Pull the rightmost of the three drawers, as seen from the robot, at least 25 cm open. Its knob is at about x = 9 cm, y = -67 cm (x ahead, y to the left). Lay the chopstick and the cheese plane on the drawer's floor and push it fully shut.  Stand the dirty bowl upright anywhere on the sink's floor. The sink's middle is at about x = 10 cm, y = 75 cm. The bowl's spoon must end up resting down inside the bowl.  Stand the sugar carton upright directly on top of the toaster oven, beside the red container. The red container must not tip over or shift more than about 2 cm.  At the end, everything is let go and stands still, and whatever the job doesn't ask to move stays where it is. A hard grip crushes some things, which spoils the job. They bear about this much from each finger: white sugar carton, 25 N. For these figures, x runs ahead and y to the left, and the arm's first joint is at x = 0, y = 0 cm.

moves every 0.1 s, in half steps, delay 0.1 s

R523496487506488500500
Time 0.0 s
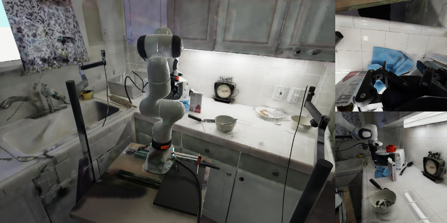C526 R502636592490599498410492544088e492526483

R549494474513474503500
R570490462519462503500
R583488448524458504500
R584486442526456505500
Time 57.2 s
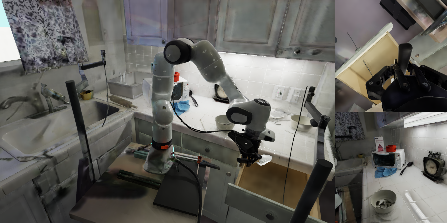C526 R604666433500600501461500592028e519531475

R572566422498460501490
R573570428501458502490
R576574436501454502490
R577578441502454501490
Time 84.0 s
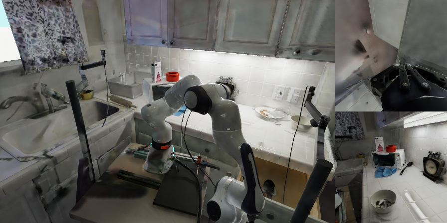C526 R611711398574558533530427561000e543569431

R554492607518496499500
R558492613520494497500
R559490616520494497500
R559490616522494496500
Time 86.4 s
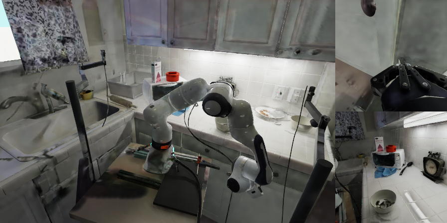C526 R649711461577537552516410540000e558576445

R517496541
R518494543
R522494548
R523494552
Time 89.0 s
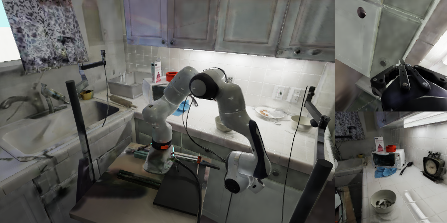C526 R630678456567527569485413548000e543553447

R434352578478458481500
R445382565482468486500
R447378573480466487500
R449376585475464486500
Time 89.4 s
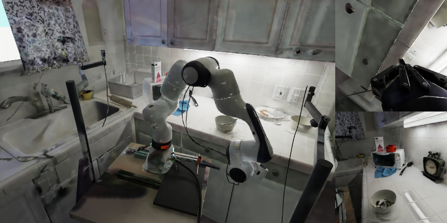C526 R627661464558528576470420552000e534543455

R448366597469460486500
R451360607465458485500
R456394583473470491500
R458400582471470491500
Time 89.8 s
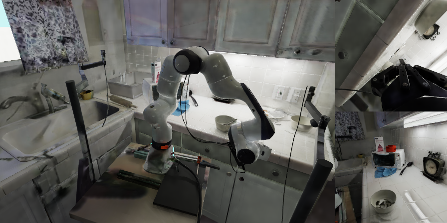C526 R625645475548533581454431555000e526535464

R461406583469468494500
R463402593464464496500
R471398599460462497540
R476396602458462497540
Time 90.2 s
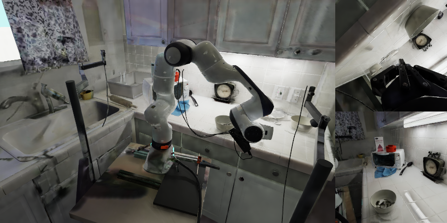C526 R623633487536543583440442556003e515529473

R483400596458462497537
R489408588458464497528
R495418580456464498520
R500426575456464498511
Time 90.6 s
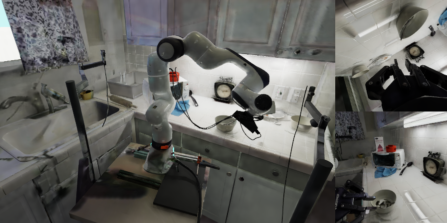C526 R622617503521559578425459552039e505527481

R505434569456462500500
R508438566457462502500
R513444563457462503500
R515446560457462503500
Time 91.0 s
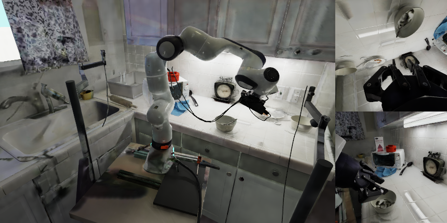C526 R624609513510573568415470544040e504526483

R520454557458462505500
R523458552458462507500
R521470538467470509500
R519480524474478509500
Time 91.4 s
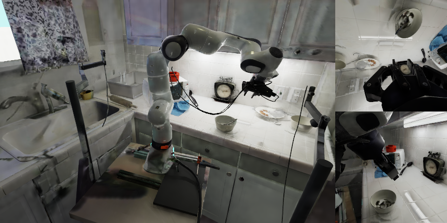C526 R627602523499584554407479531040e508527484

R515490510480486510500
R511494501482490509500
R509492502482492509500
R505490503482492509500
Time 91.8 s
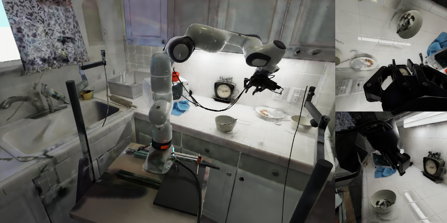C526 R630600526494588547405480525040e515529484

R504490505484492509500
R500492500488496508500
R498496494489500507500
R495500491491502507500
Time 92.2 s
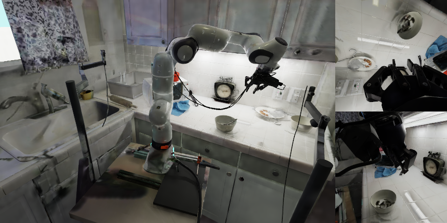C526 R631599528492589544404480522040e517529484

R492500488491502507500
R490500488491502507500
R490500488491502507500
R493500491493502504500
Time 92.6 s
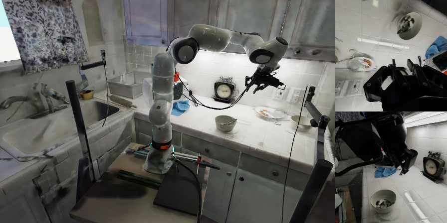C526 R630599527490590542405479522040e518530484

R496500495495502504500
hold
R498510501497498503500e506502500
R491534507496492507500e521506500
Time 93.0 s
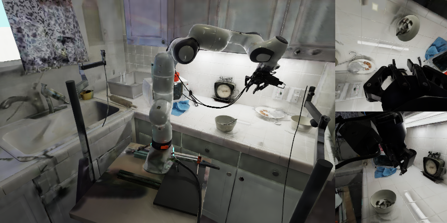C526 R630599526489591540405479523040e519530485

R482572517491480513500e541516499
R473610528485466521500e567526496
R461640538485452527500e593540491
R454654544486442531500e613554481
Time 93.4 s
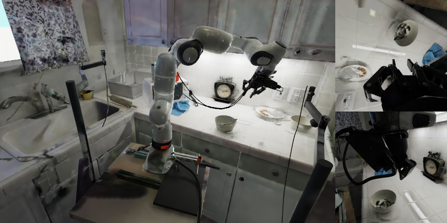C526 R623615530473592528405469511040e527534484

R450652543493432533500e624568470
R449638541501428533500e627582457
R453616540510424528500e623592443
R465586539521426523500e616600431
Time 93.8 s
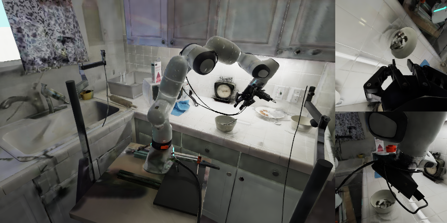C526 R615636535453588510412455486040e541542481

R479556537530430519500e605606421
R497526534537438513500e591608415
R514502527541446505500e576608413
R528484519544456500500e560602411
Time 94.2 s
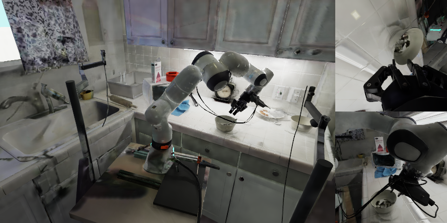C526 R611644539445584500425451455040e555556472

R538470508543464497500e545594415
R540462501540472495500e533582424
R537462498536480494500e522566438
R525468499530486496500e512546453
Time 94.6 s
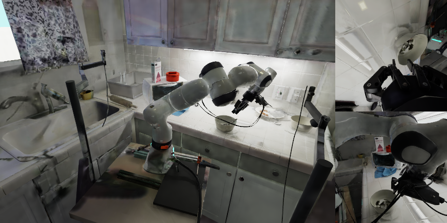C526 R617642538447585504431460439040e561567463

R513476503522488496500e504526470
R504480505516490498500
R500482506512490497500
R499480504510490497500
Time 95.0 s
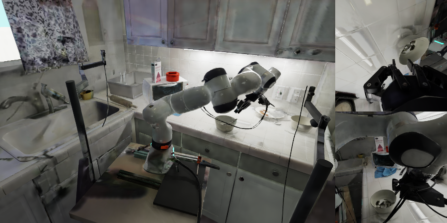C526 R619641538447584509432464436040e563572459

R499480502507492496500
R500482500505494496500
R499488498503496497500
R500494494
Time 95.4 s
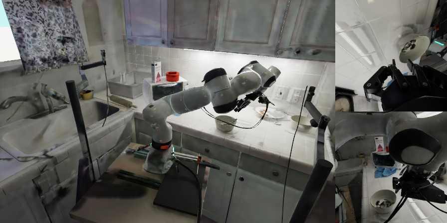C526 R619639539448585510434467433040e563573459

R498500494
R496502495
R497502497
R496502499
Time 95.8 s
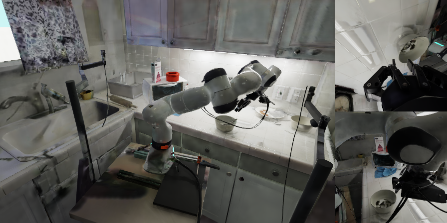C526 R619639539448585510434468432040e562572458

hold
hold
hold
hold
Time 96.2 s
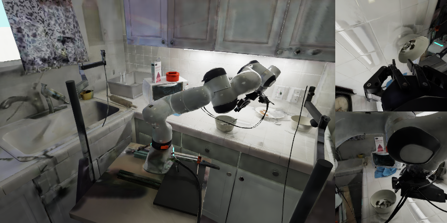C526 R618639539448585509435467432040e562572458

hold
hold
hold
R501500504
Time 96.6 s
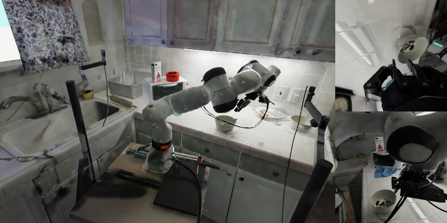C526 R618639538448585509434467432040e562572458

R502500506
R502500506
R501500504
hold
hold
